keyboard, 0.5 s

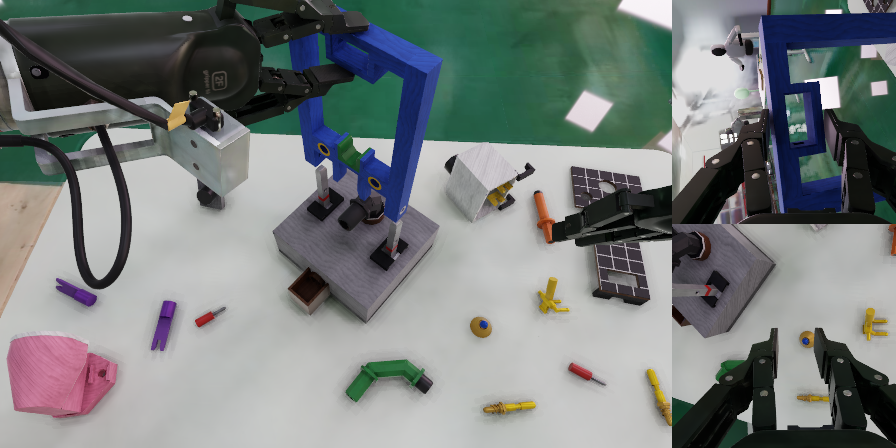R 261 428 220, -36 90 27, 93 37 -1, 29. L 2 240 309, 87 25 42, -23 97 -12, 43. Camera 651, -3 87 49, 100 3 0

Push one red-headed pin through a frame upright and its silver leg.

L> d2 f6 s2 x15
